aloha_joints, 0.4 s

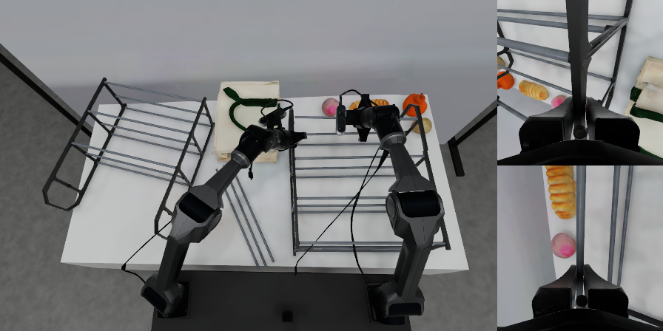R joints 0 128 -107 1 46 -87, 554 -267 188, 50 4 -86, -86 3 -50, 7. L joints -35 136 -121 -11 46 -34, 475 -58 178, 35 -45 -82, 1 88 -48, 13. Camera 18 7 1084, 38 8 -92, 2 -100 -8
[-0.613, 2.367, -2.104, -0.188, 0.804, -0.601, 0.13, 0.003, 2.233, -1.860, 0.023, 0.807, -1.520, 0.08]

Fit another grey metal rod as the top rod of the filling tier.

[-0.607, 2.363, -2.092, -0.180, 0.802, -0.593, 0.00, -0.001, 2.214, -1.843, 0.038, 0.816, -1.520, 0.00]
